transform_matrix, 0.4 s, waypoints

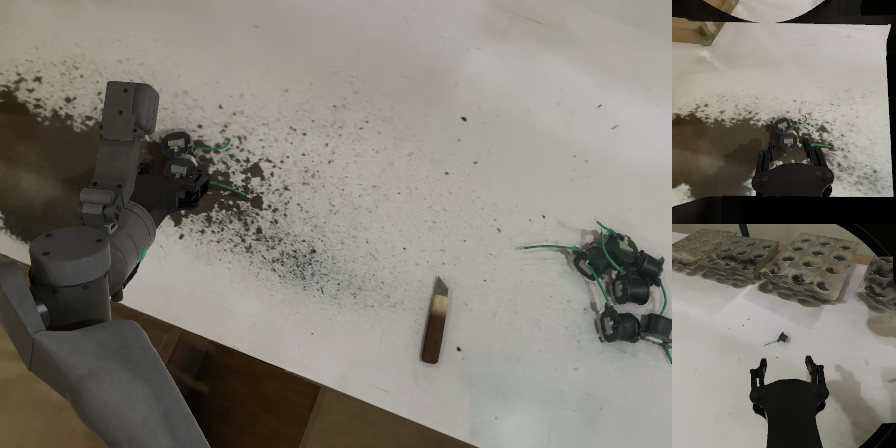R 465 -430 178, 73 33 -60, 39 -92 -3, 72. L 332 780 49, 68 12 -72, 18 -98 0, 53. Camera 113 508 758, 29 11 -95, 30 -95 -1
right matrix: 0.562 0.393 0.728 0.465 0.216 -0.919 0.329 -0.430 0.798 -0.027 -0.602 0.178; gripper: 0.072
left matrix: 0.711 0.176 0.681 0.332 0.126 -0.984 0.123 0.780 0.692 -0.001 -0.722 0.049; gripper: 0.053

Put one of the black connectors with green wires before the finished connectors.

left matrix: 0.714 0.176 0.678 0.343 0.126 -0.984 0.123 0.781 0.689 -0.002 -0.725 0.025; gripper: 0.052
